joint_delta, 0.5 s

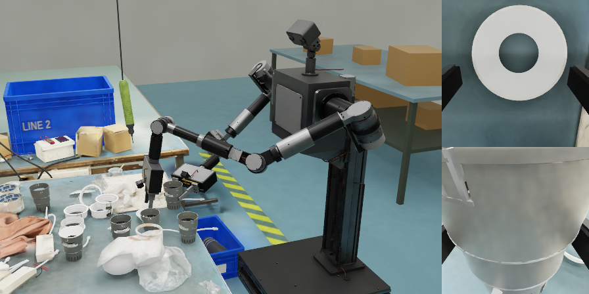R joints 141 -97 -142 -77 2 43 35, 679 150 96, 80 55 -24, 57 -82 -1, 60. L joints -150 -106 130 -49 -22 97 -39, 768 121 64, 16 -1 -99, -4 -100 0, 65. Torso joints 495. Base. Head 8 40. Camera 1060 1722 870, -32 -88 -34, -94 34 0

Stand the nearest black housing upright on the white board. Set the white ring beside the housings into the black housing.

R500500500500500500500489 L497483500553517465461517 B500500500 E499500
